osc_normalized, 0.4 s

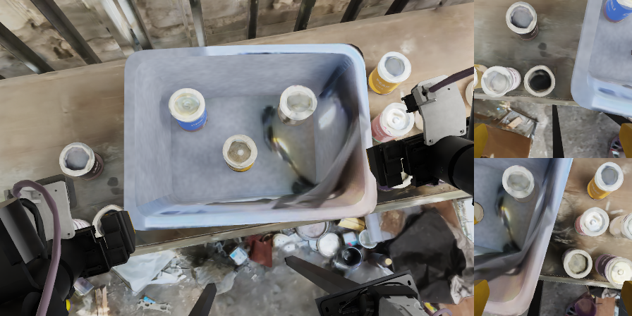R 269 -274 314, 44 -3 -90, 0 -100 4, 94. L 285 223 305, 39 -4 -92, -3 -100 2, 94. Camera 219 11 885, 18 -5 -98, -29 -96 0

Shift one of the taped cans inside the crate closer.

[-0.051, -0.171, -0.112, -0.032, 0.144, 0.085, -1.00, 0.065, -0.245, -0.137, -0.030, 0.173, 0.085, -1.00]
